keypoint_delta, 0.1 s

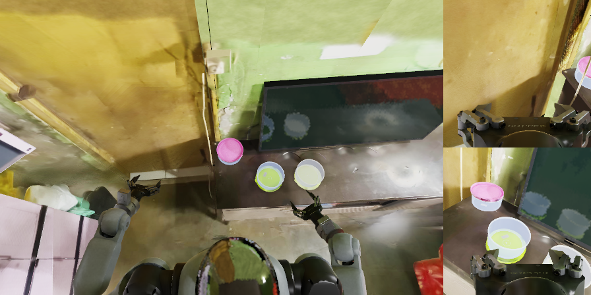R 327 1115 287, -28 57 77, 84 -24 48, 82. L -342 1103 376, 18 60 78, 97 0 -23, 102. Camera 1336, -1 90 43, 100 1 0

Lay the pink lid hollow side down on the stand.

R459515529528510500448483497
